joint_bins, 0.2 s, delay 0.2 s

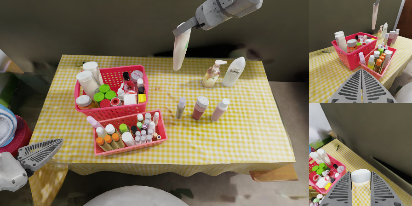R joints 38 -52 -79 -74 66 -58 26, 734 -235 339, 51 36 -78, 58 -82 -1, 57. L joints 79 32 -16 -130 -14 38 -43, 460 183 162, 62 -58 -53, -68 -73 0, 0. Base. Camera 273 -111 716, 48 -3 -88, -8 -100 -1

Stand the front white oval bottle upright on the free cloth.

116 129 124 147 124 149 133 113 128 128 128 128 128 128 128 0 128 128 128
